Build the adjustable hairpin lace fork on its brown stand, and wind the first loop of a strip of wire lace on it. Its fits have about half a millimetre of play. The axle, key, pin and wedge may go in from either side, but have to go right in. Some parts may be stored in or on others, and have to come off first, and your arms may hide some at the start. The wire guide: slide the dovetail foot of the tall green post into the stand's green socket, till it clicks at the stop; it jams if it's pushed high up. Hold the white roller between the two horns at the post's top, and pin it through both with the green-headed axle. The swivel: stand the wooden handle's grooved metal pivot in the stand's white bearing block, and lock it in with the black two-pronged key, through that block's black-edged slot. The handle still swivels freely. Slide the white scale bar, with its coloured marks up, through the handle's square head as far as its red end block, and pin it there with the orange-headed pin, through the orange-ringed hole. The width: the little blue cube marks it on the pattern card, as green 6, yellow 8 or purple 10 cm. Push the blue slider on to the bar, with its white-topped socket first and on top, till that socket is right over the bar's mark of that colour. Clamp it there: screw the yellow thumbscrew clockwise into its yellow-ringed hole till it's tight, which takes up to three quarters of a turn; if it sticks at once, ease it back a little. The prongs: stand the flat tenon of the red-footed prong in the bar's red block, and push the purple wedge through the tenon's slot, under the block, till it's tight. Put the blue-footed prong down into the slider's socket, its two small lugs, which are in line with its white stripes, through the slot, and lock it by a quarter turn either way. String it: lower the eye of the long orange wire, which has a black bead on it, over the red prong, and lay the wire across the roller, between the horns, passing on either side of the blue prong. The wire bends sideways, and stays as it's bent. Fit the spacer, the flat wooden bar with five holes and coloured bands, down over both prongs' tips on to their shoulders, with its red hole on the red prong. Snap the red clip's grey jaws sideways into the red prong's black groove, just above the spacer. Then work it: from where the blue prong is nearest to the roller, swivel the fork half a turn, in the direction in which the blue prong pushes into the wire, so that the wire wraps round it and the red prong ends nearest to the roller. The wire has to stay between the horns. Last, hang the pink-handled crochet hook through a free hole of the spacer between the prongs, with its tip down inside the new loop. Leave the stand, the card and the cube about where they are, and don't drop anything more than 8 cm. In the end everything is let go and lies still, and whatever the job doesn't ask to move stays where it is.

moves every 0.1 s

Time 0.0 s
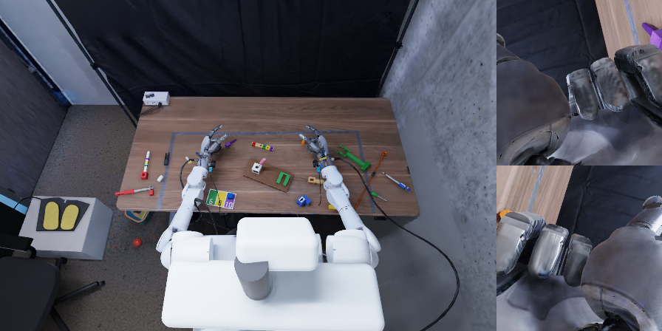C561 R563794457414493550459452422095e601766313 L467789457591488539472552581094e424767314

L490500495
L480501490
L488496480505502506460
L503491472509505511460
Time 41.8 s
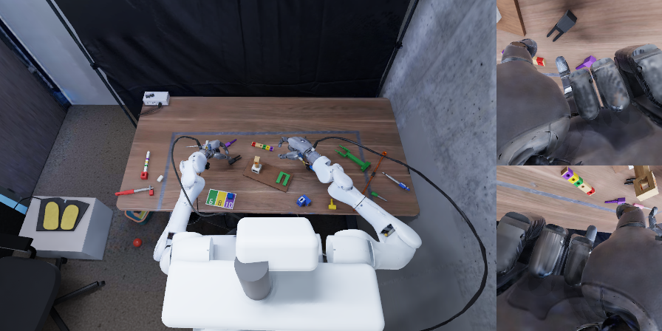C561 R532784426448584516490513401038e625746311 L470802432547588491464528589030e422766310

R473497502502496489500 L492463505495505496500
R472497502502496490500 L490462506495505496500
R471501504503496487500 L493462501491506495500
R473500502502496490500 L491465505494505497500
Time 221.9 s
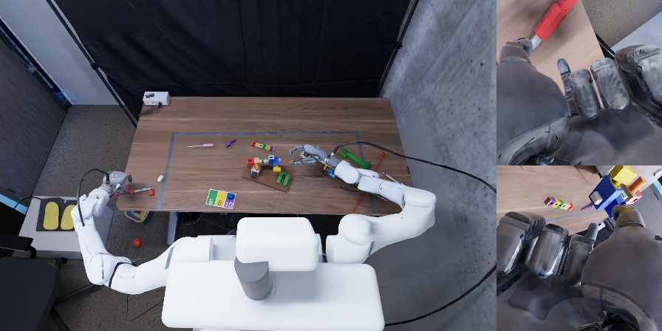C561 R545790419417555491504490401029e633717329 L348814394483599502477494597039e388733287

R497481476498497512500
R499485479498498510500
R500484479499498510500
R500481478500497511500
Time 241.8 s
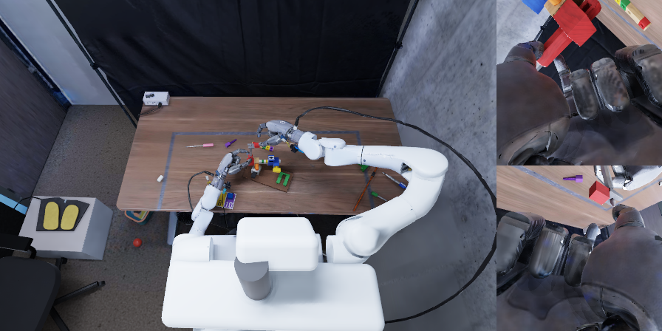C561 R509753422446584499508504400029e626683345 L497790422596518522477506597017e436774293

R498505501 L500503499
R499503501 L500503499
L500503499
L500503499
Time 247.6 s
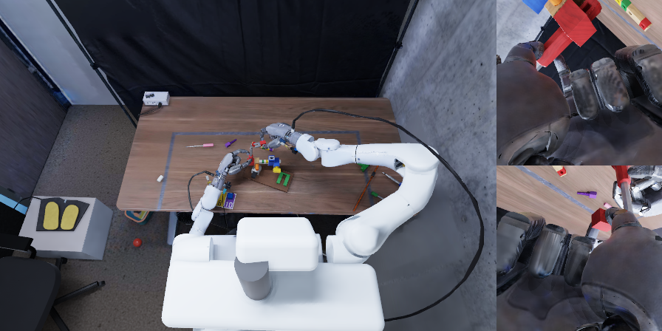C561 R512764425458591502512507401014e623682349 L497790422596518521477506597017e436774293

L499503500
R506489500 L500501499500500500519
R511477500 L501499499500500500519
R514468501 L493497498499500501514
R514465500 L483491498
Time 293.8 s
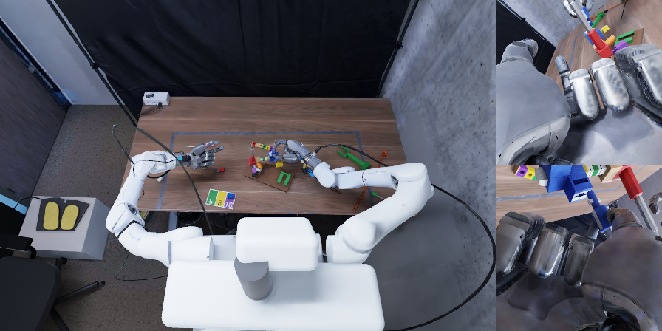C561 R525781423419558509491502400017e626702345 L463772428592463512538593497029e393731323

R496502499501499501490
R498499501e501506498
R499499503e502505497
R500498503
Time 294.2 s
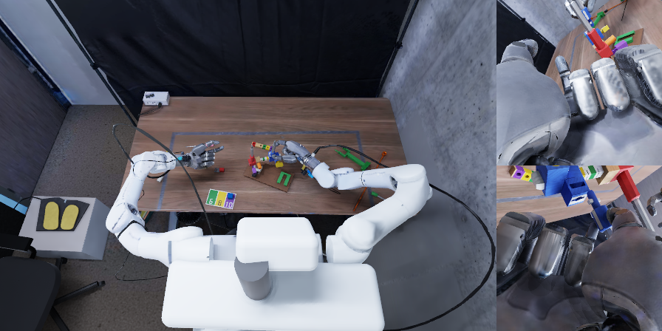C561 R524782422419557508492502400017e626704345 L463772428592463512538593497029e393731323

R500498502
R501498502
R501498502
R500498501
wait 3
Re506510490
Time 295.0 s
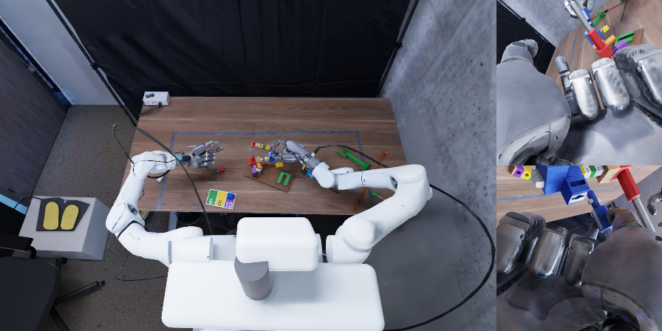C561 R524782423419558509492503400017e627705344 L463772428592463512538593497029e393731323

Re511520480
Re511526476
Re510528475
R502501500e510530472
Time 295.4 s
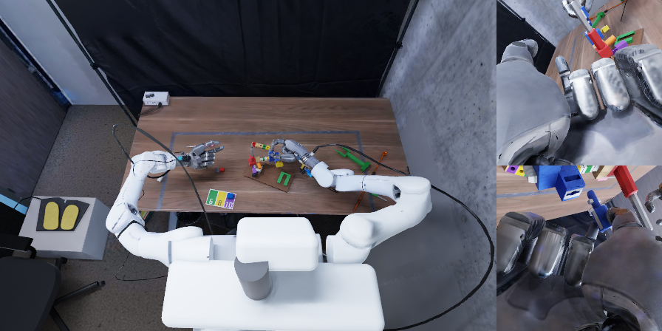C561 R522780423418556509492504400017e630712338 L463772428592463512538593497029e393731323

R507505500e509533468
R508506499e508536465
R509505500e507541460
R508503500e504548455
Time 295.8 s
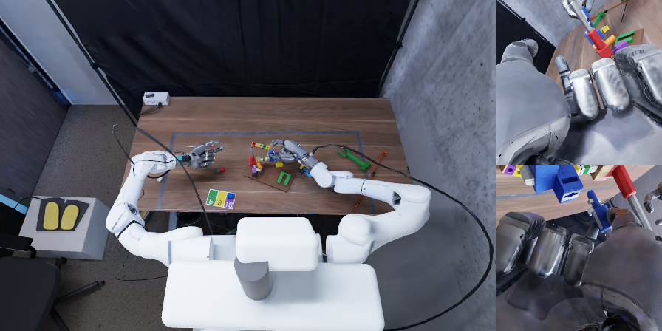C561 R521781423417555508492503400017e631719333 L463772428592463512538593497029e393731323

R510504501e502554449
R513504501500502497490e500560443
R516505502500502497490e496566437
R518505502500502497490e492573431
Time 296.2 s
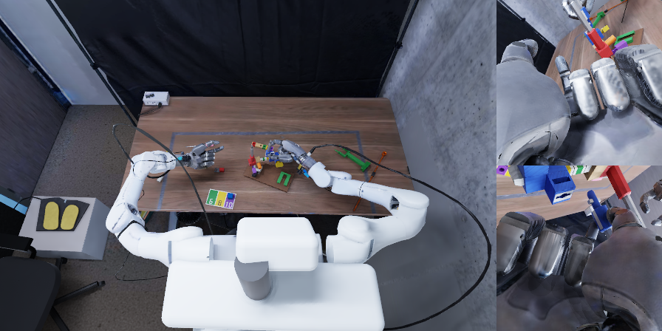C561 R518780422416554507494503400017e630724331 L463772428592463512538593497029e393731323

R521505502500503496490e488579426
R526506503500504496490e483584421
R530506504500504495490e477589416
R534507506499505495490e471594411
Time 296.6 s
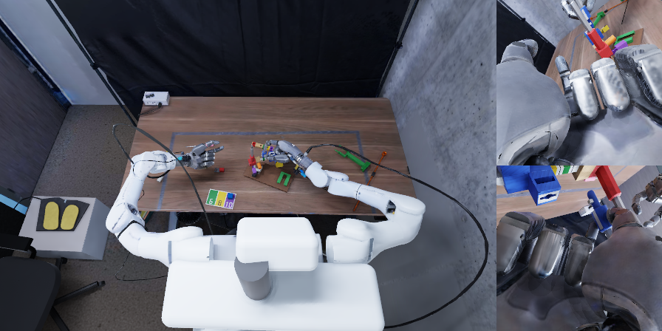C561 R514779421416553504497504400017e629730328 L463772428592463512538593497029e393731323

R539508507499506495490e464598407
R544510508499508494490e463596407
R550511510498509494490e465589410
R556513512498510494490e468582412
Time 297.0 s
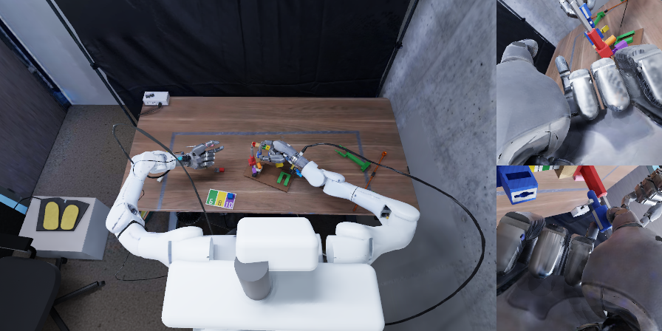C561 R508777419415552501502506400017e626737325 L463772428592463512538593497029e393731323

R562516514497512493490e471574415
R568519515497513493490e474566418
R573521517496514493490e478558421
R576524517496515492490e482551426
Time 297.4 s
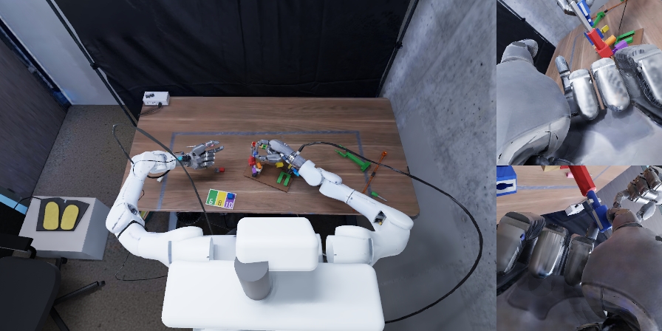C561 R505775419414551500504507400017e623744322 L463772428592463512538593497029e393731323

R578526517495515492490e485543431
R578527516495514492490e489535436
R576528515495514492490e492528442
R573528513495513492490e495521449
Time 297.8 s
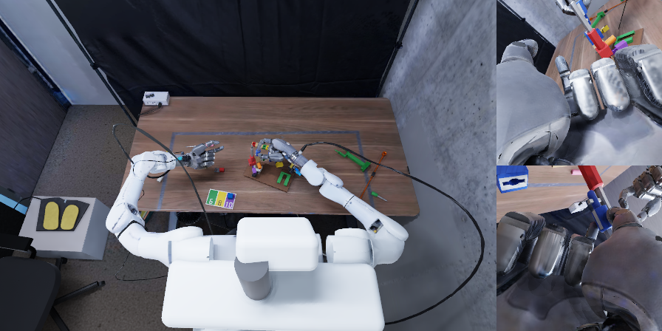C561 R507775420414551503501507400017e620751316 L463772428592463512538593497029e393731323

R567527511495512492490
R560525509495510492490
R545521504497506492490e500508472
R532514501498504494490e496510476
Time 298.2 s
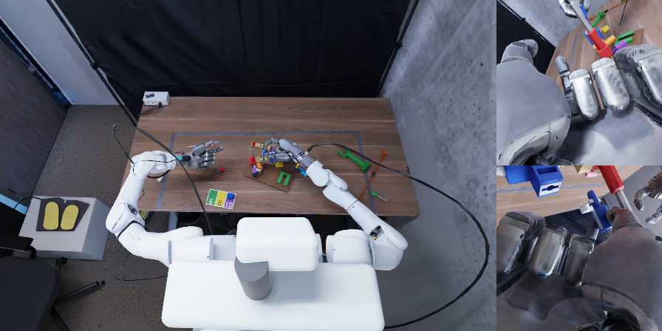C561 R515778422415553506496505400017e618755309 L463772428592463512538593497029e393731323

R535515502498505495490
R538517503498505493490
R536517502497505493490
R526510502498504495490
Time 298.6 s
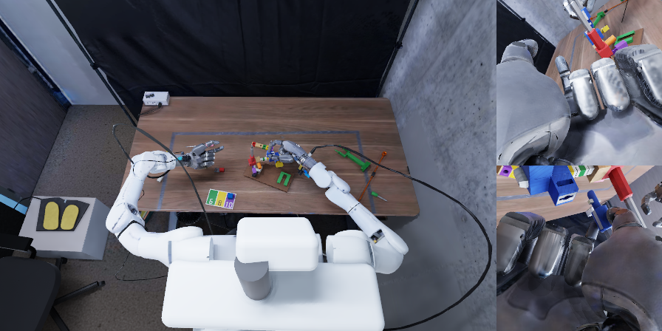C561 R521781422417556508493503400017e619755306 L463772428592463512538593497029e393731323

R517503503500502497490
R511500503
R507501502
R504501501
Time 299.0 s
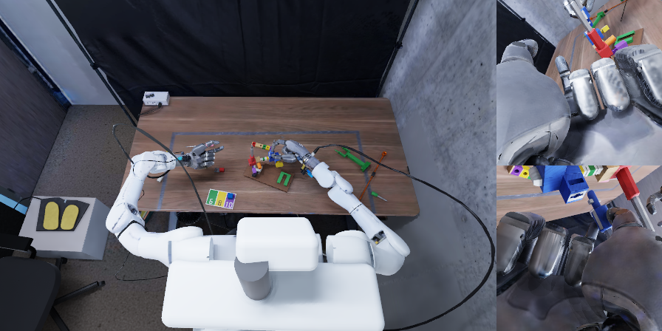C561 R524781423418557509492503400017e619755305 L463772428592463512538593497029e393731323

R502501501
hold
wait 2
R501500504500495500490
R501501507500491499490
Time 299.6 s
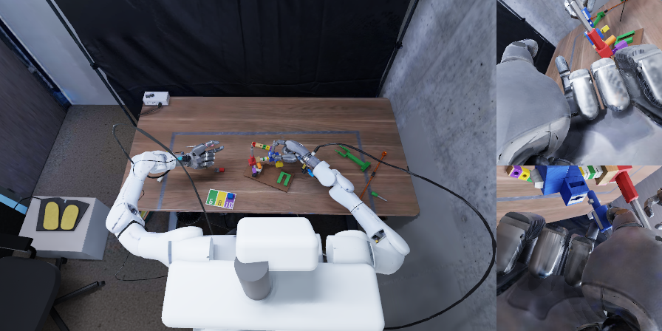C561 R524782423419558504497503400017e619755307 L463772428592463512538593497029e393731323

R502500511500491499490
R501499511499491499490
R500499510499491499490
R500498510500491500490
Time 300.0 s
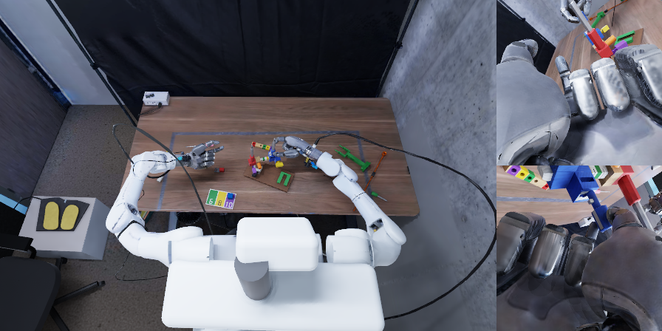C561 R525783426420559493510501401017e618753316 L463772428592463512538593497029e393731323

R499498508500493500490
R499498506
R498498502
R497499499
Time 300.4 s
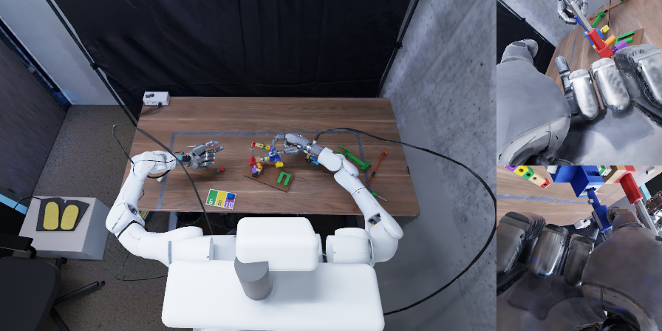C561 R525782428420560490514501401017e616753320 L463772428592463512538593497029e393731323

R498499499
R498499499
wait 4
R500500500
R500502500
hold
hold
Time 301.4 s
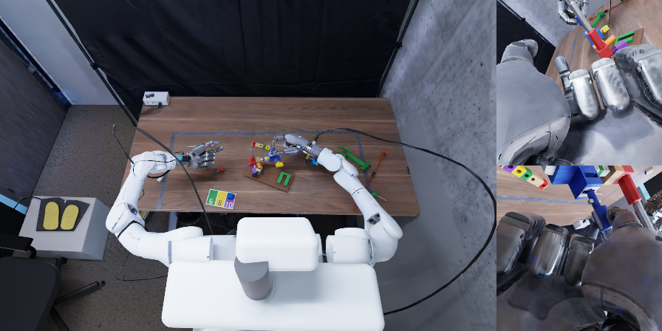C561 R525783428420559489514501401017e616753320 L463772428592463512538593497029e393731323

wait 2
R500501500
R500502500501501501490
R500504500
R500506499
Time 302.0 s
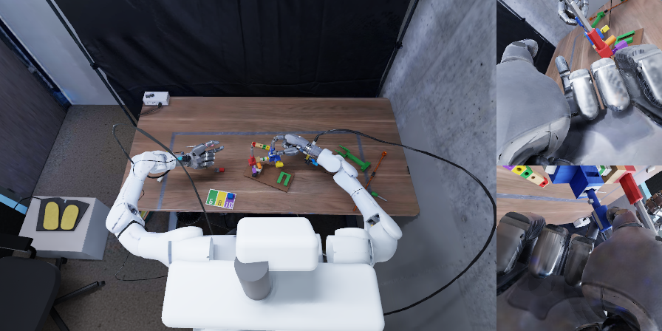C561 R525783428420559491513503401017e616753320 L463772428592463512538593497029e393731323

R500507500
R500507500
R500506500
R500505500
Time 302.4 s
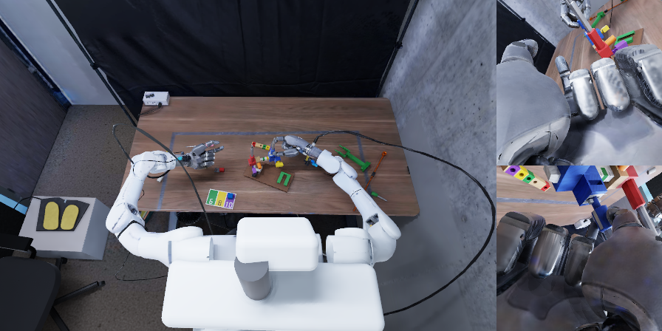C561 R525786428420559491513502401017e615754320 L463772428592463512538593497029e393731323

R500503500
hold
hold
hold
R500502500
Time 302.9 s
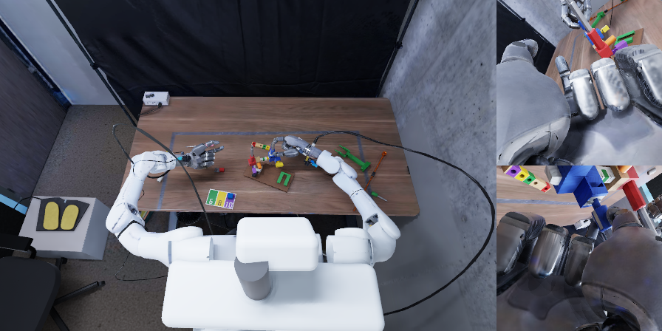C561 R525786428420559491513502401017e615754320 L463772428592463512538593497029e393731323

R500505500499500500490
R500507500
R500508500
R500506500
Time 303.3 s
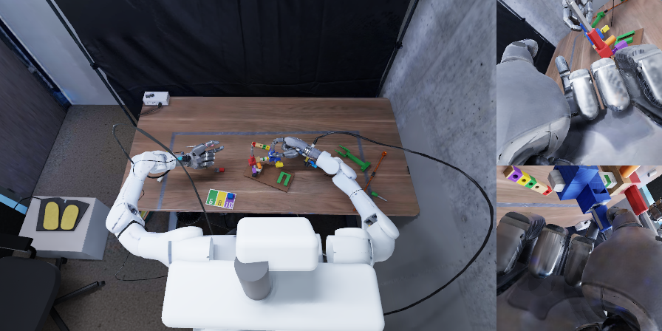C561 R525789428420559490513502401017e614755320 L463772428592463512538593497029e393731323

R500506500
R499506500
R500506500
R500505499
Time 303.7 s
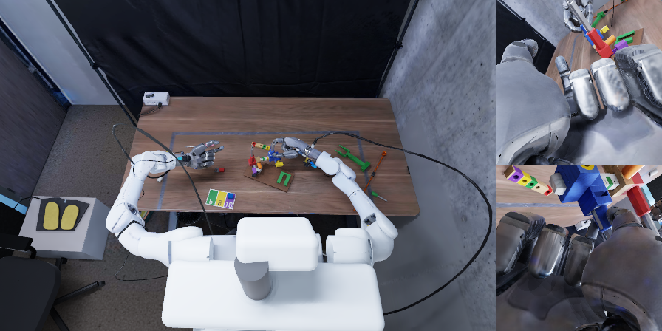C561 R524789428419558491513502401017e613755321 L463772428592463512538593497029e393731323

R500505499
R500505499
R500505498
R500505498
R500505498
R500504498
R500504498
R501503496499499500490
R502503494500497500490
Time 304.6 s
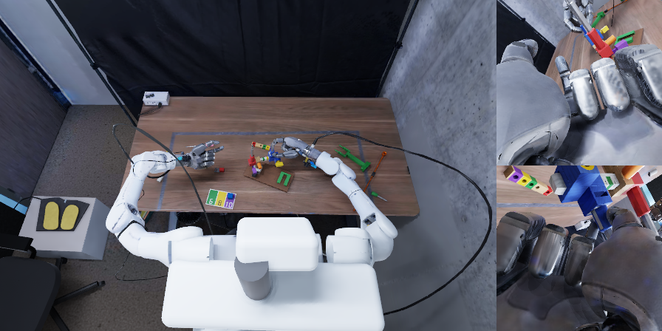C561 R525789428419558490514503401017e613755321 L463772428592463512538593497029e393731323

R502503490500494499490
R502503488500492499490
R502503486500490499490
R501503485501489499490
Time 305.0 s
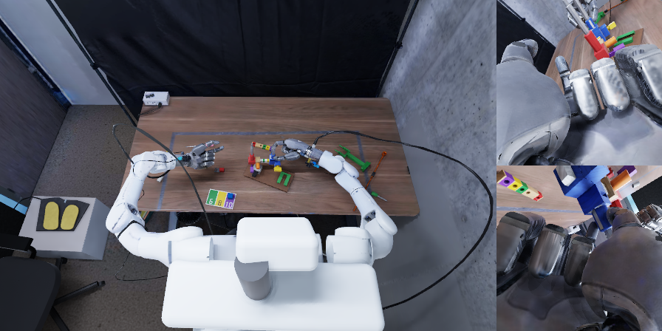C561 R525789423421558481526504403017e612754324 L463772428592463512538593497029e393731323

R499503485501489498490
R499503485500489498490
R497503485500488498490
R496503487501489498490
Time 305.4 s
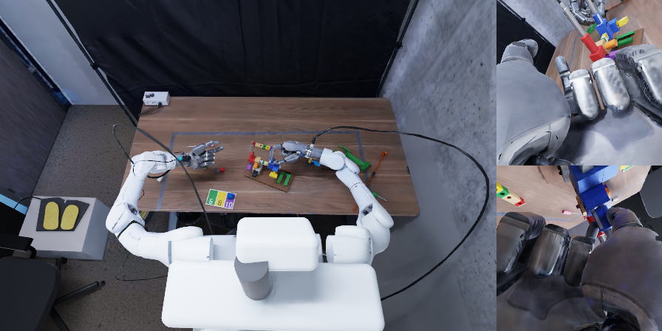C561 R524789417426560469541504409017e610752330 L463772428592463512538593497029e393731323

R496503488501490498490
R496503489500491498490
R497503492500494499490
R497503493500495499490
